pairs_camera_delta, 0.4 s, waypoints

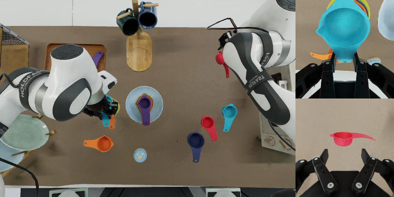R 352 -195 690, 5 10 99, 44 89 -11, 77. L -179 76 631, 1 54 84, 100 -6 2, 36. Camera 753, 0 -11 -99

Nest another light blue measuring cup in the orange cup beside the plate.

R: position x=+8 y=-8 z=+5 rotation rx=-1.0 ry=-2.2 rz=+2.6 grip=-1 | L: position x=+9 y=+14 z=+8 rotation rx=+0.4 ry=+0.7 rz=-1.3 grip=-35
